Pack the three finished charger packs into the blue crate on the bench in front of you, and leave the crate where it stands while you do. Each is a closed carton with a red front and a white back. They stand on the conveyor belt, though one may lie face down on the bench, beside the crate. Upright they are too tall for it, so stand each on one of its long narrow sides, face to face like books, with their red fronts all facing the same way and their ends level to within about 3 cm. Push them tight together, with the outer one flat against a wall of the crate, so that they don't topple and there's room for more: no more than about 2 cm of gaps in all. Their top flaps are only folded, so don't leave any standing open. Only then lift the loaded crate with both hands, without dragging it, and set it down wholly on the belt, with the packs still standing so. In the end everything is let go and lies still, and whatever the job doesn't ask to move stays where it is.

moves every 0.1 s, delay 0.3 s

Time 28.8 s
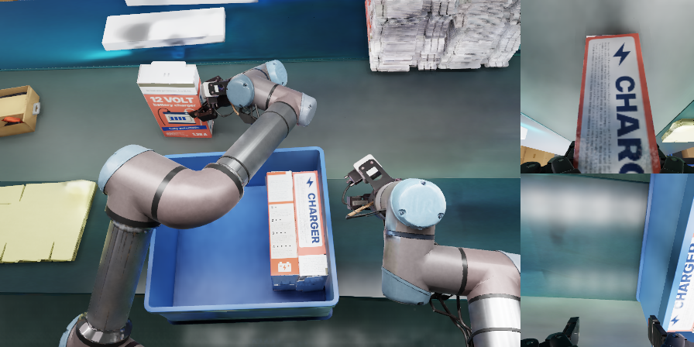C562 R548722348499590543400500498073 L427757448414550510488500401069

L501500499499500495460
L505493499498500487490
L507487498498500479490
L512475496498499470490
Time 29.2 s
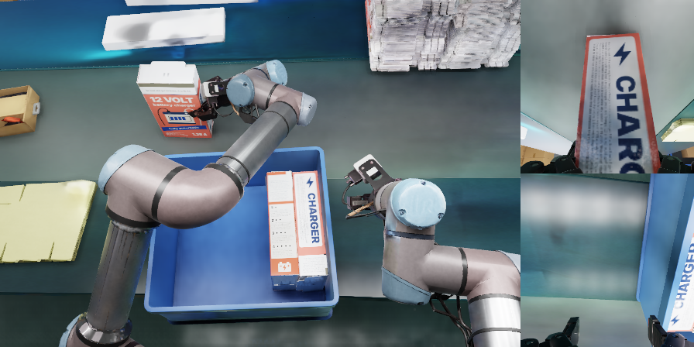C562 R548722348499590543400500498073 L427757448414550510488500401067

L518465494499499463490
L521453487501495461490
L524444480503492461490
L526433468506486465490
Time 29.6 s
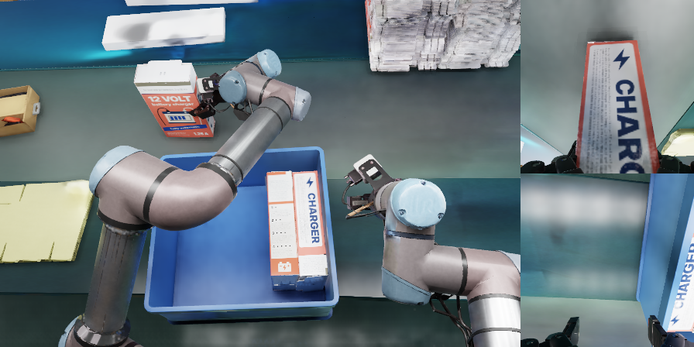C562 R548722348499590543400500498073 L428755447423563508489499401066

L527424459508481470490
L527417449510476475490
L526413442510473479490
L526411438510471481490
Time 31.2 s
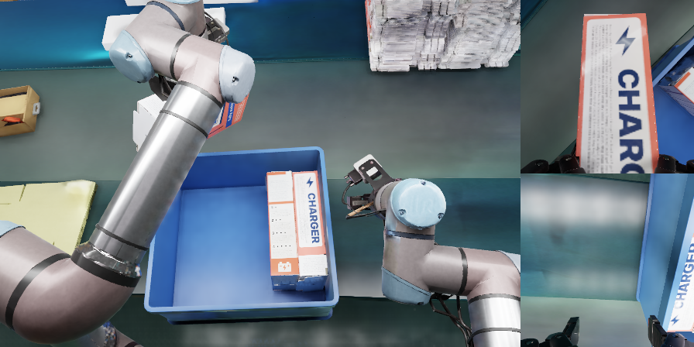C562 R548722348499590543400500498073 L451686395491599505571510430061

L537531405515454476490
L533530414514459478490
L529528423512463480490
L523523441510472484490
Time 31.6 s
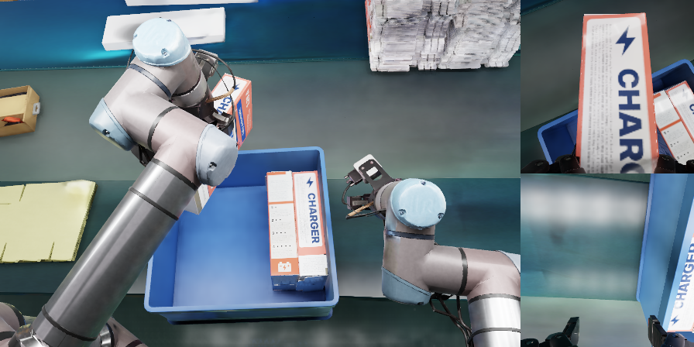C562 R548722348499590543400500498073 L460688373506598516593501462061

L517517456507478488490
L511511472505486492490
L507506484503492495490
L504503492502496497490
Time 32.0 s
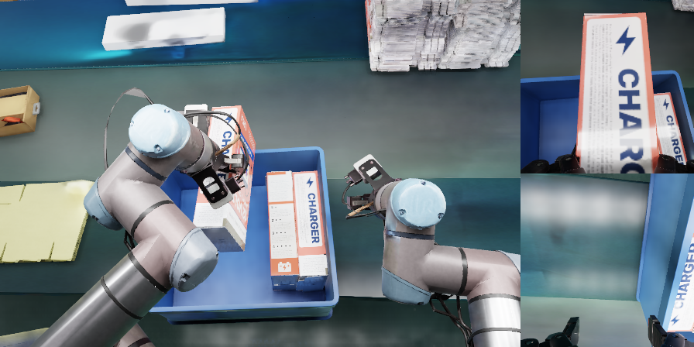C562 R548722348499590543400500498073 L466695353515594529599487493061

L503501496
L502500498
hold
hold
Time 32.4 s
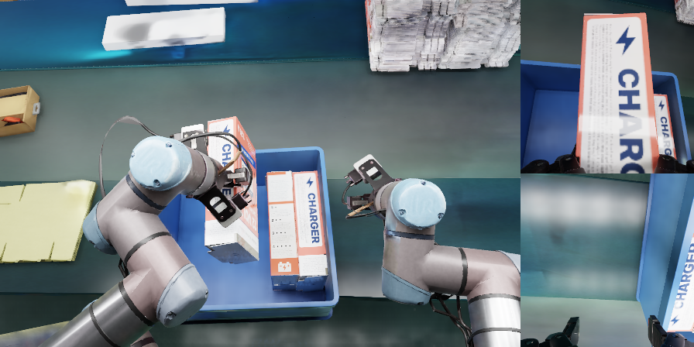C562 R548722348499590543400500498073 L468697348517593533598482501061

hold
hold
hold
hold
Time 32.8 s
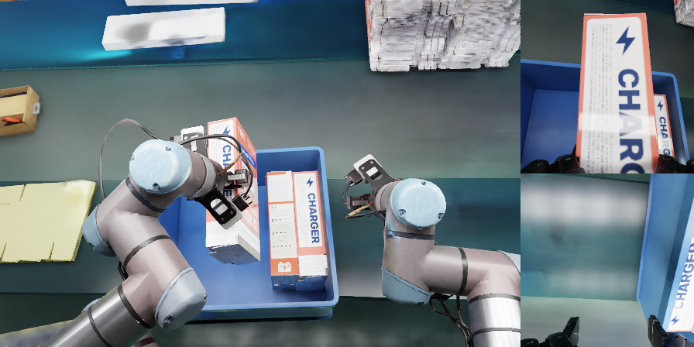C562 R548722348499590543400500498073 L468697348517592534598481502061

L499507500
L499514499498501500490
L499534497496501500490
L499551495494501500490
L500570495494501500490
L500584495494501500490
L500594496496501500490
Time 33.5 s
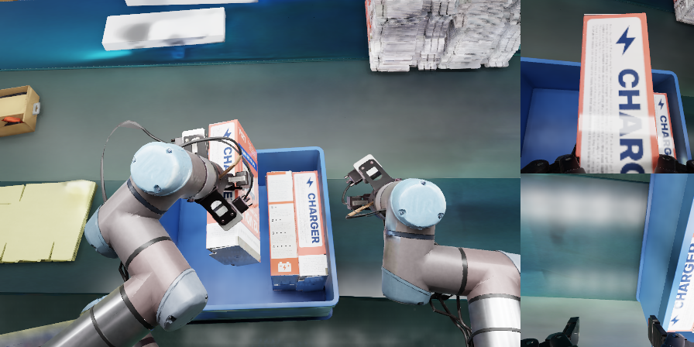C562 R548722348499590543400500498073 L468700347518593533598481501061

L500600497
L501601498
L501601499
L502590499
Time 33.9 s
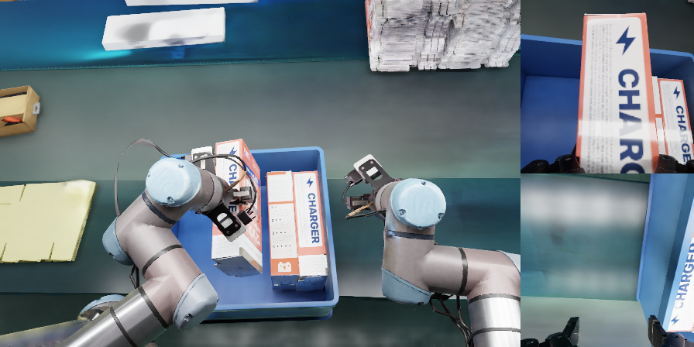C562 R548722348499590543400500498073 L469719346518594529598481501061

L502580499
L505560499
L507544499
L510528499
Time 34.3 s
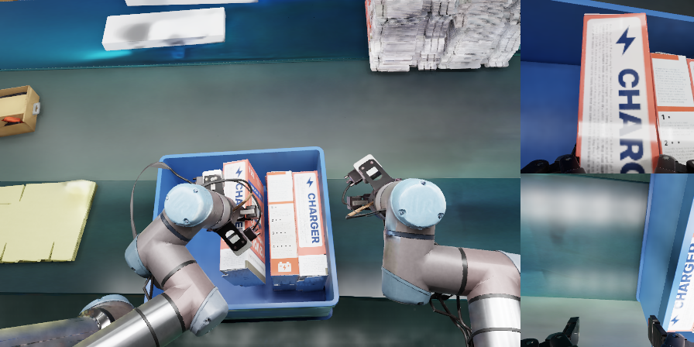C562 R548722348499590543400500498073 L469743346518594528598481501061

L512518500
L511511500
L510507500
L507504500
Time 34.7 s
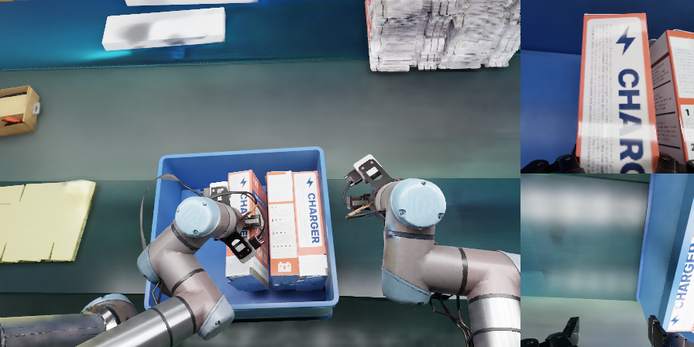C562 R548722348499590543400500498073 L471754346518594528598481501061

L505502500
L503501500
L502500500
L502500500
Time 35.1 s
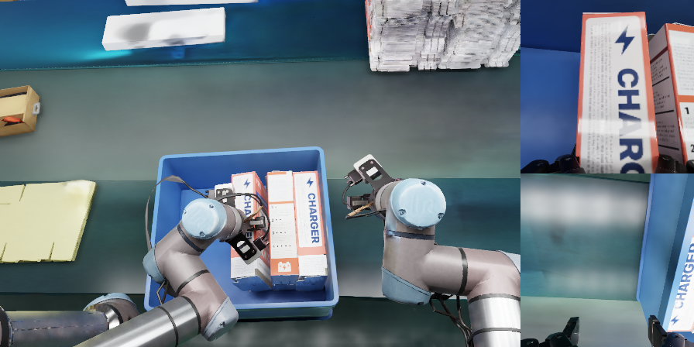C562 R548722348499590543400500498073 L473756346518594528598481501061

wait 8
R496502500500500500468 L502500499500500499516
R492504500500501500468 L502499499500500499516
R480510500500501500468 L502498499500500499516
R470516499 L501497499500500499516
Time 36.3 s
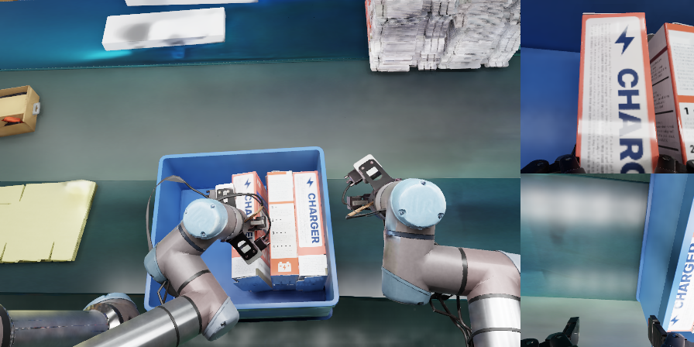C562 R548722348499590543400500498073 L473757346518594528598481501061

R456522499499501500482 L499496499500500500511
R445527499 L499495500
R443529498 L499489500
R444529498 L500484500
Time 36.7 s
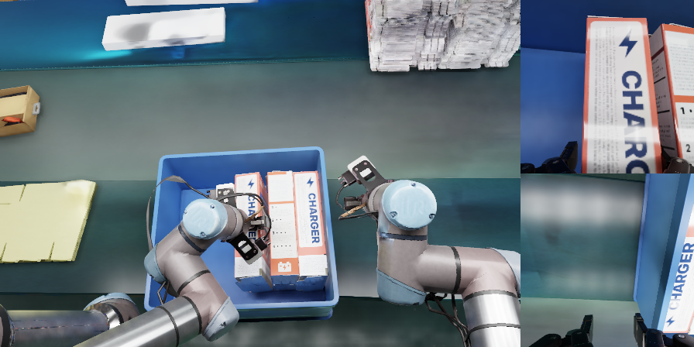C562 R544724348499590543400500498044 L474756346519594528598480501077

R454524498 L500477500
R464519498 L500471499
R476513499 L500463499
R485508499 L499455499
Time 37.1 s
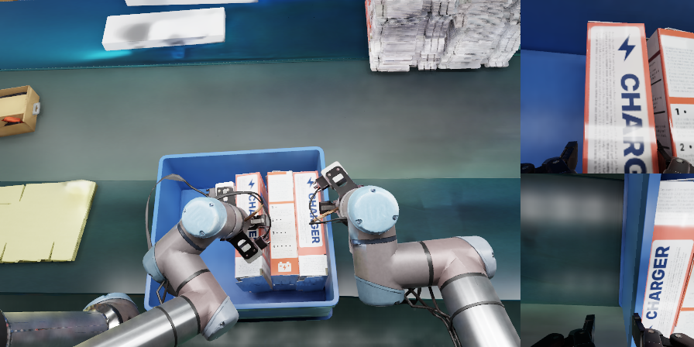C562 R531730349499591542400500499042 L474754346519594528598480501077

R492504499 L497448499499502501500
R496502500 L495442499500504502500
R498501500 L488446499500513506500
L482451499501521509500
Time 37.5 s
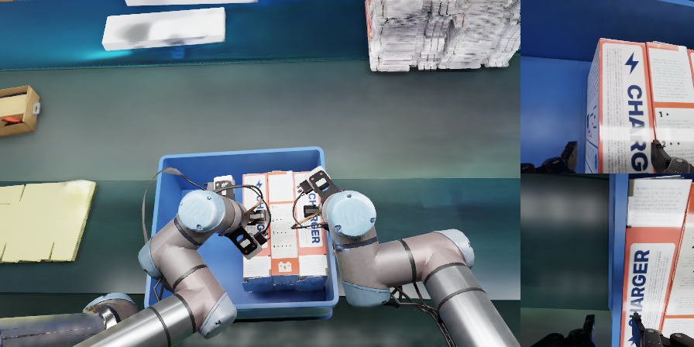C562 R524734349499591542400500499042 L474745346519594528598480501077

L474463498502534514500
L468474498503543517500
L463484498504551520500
L460490498504556521500
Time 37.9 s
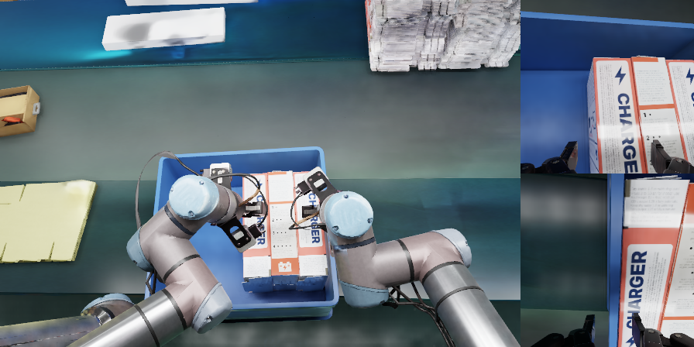C562 R524734348499591542400500499042 L472732346518595527598484491077

L458493498504558522500
L457494498504559523500
L457495498504560523500
L457495498505560523500
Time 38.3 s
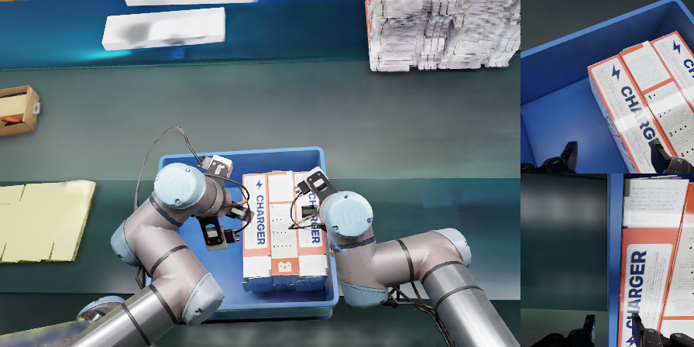C562 R524734349499591542400500499042 L464727346513596524588500453077

L457495499505560523500
L457495499505560524500
L457495499504560524500
L457496498504560524500
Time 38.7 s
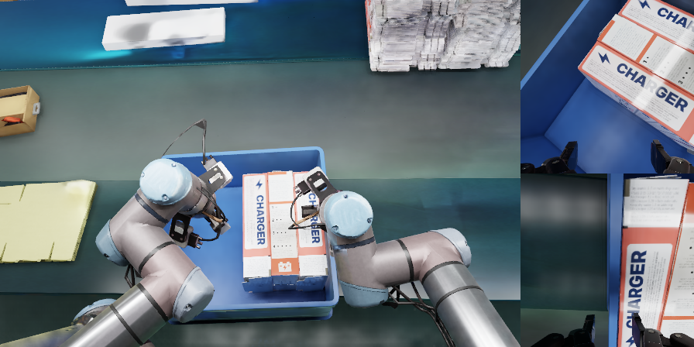C562 R524734349499591542400500499042 L454725346507597524553517417077

L457497498504560524500
L457498498504560524500
L457502498504560524500
L457506498504560524500
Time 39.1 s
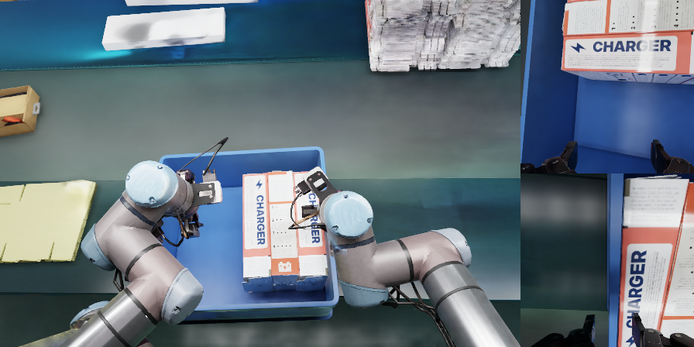C562 R524734349499591542400500499042 L445724347501596527502527404077

L457513498504560524500
L458518499505560524500
L458523499505560524500
L458526499505560523500
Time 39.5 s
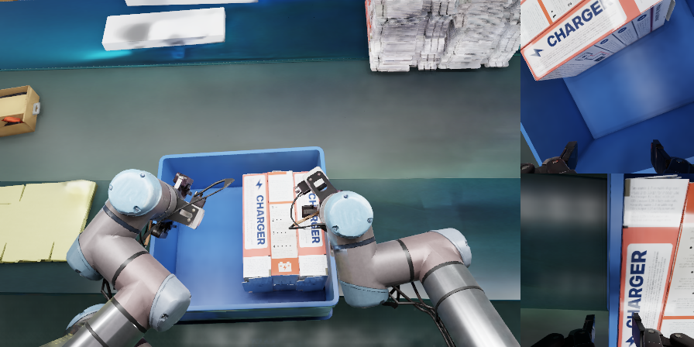C562 R524734349499591542400500499042 L435723347498595532450526418077

L461526499504556522500
L463525499504552520500
L471521498503542517500
L477517498502532513500
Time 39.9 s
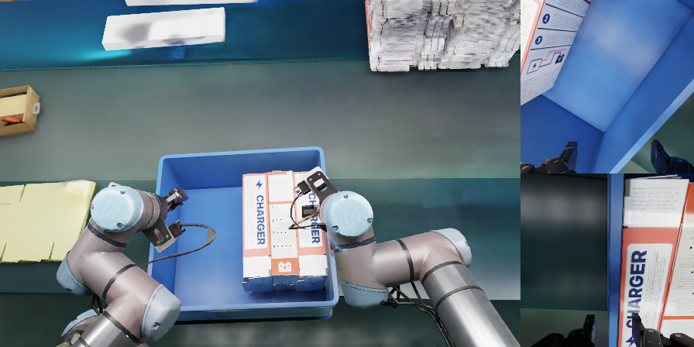C562 R524734349499591542400500499042 L425728348497592538412516455077

L484512498501521509500
L490508499501512505500
L494505499500506503500
L497503499500503501500
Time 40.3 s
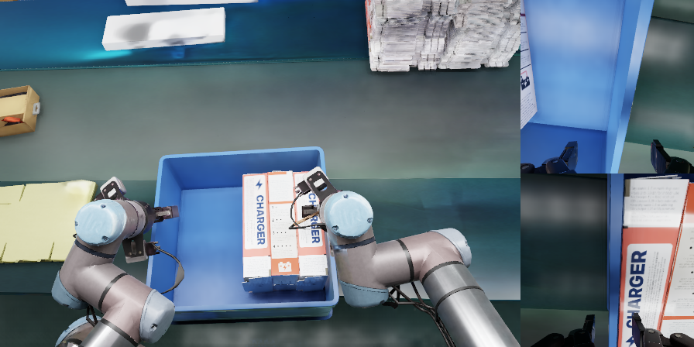C562 R524734349499591542400500499042 L418733348499591542400503491077

L498502499
L498502499
L499502499
hold
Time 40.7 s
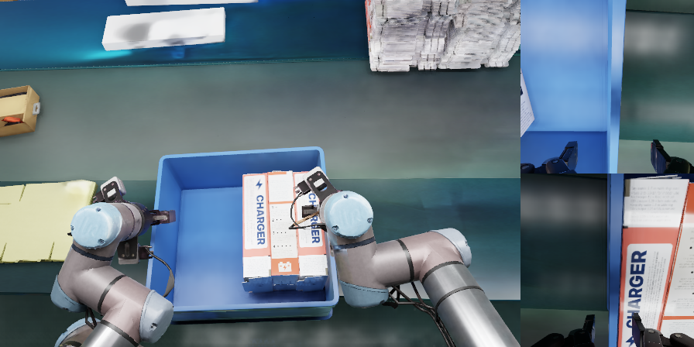C562 R524734349499591542400500499042 L416734348500590543400500499077

hold
hold
hold
hold
